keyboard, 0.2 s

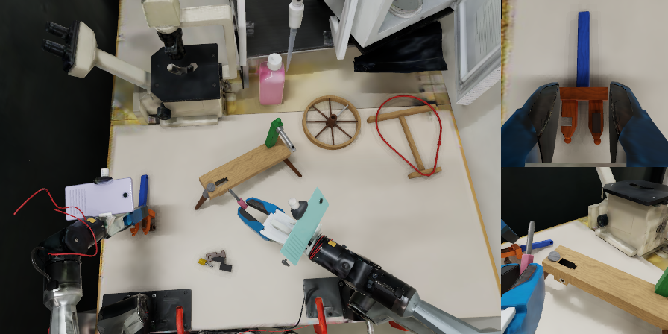R -21 799 170, -79 25 55, 57 1 82, 12. L -328 905 182, 6 89 46, 99 -11 9, 47. Camera 984, -1 95 32, 100 1 0

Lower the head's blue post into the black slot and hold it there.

R> r2 x12 L> r1 x1
